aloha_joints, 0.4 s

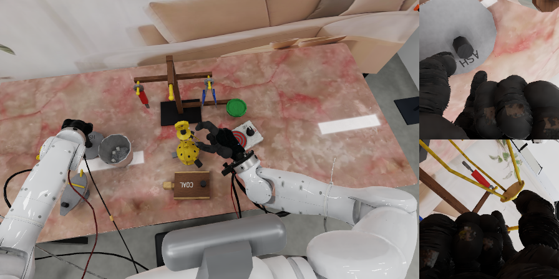R joints -65 -40 12 -98 -7 -15 -56, 406 -50 209, 16 97 15, -97 19 -18, 33, tips 8 -123 200, 6 -170 199, 8 -122 130, 21 -121 123, 31 -118 111. L joints 65 -45 -53 -82 69 4 -35, 533 369 66, -1 1 -100, 96 27 -1, 36, tips -12 118 190, -11 169 193, -1 122 125, 9 123 120, 18 125 100. Camera 78 -32 914, 40 -7 -91, -17 -99 0
[1.134, -0.779, -0.921, -1.424, 1.202, 0.069, -0.606, 0.38, -0.012, 0.118, 0.190, -0.011, 0.169, 0.193, -0.001, 0.122, 0.125, 0.009, 0.123, 0.120, 0.018, 0.125, 0.100, -1.138, -0.696, 0.210, -1.706, -0.119, -0.254, -0.974, 0.35, 0.008, -0.123, 0.200, 0.006, -0.170, 0.199, 0.008, -0.122, 0.130, 0.021, -0.121, 0.123, 0.031, -0.118, 0.111]

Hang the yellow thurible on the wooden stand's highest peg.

[1.132, -0.779, -0.922, -1.425, 1.205, 0.071, -0.605, 0.40, -0.012, 0.118, 0.190, -0.011, 0.169, 0.193, -0.001, 0.122, 0.125, 0.009, 0.123, 0.120, 0.018, 0.125, 0.100, -1.172, -0.679, 0.259, -1.817, 0.082, -0.214, -0.904, 0.38, 0.009, -0.124, 0.200, 0.006, -0.170, 0.199, 0.008, -0.122, 0.130, 0.021, -0.121, 0.123, 0.031, -0.118, 0.111]
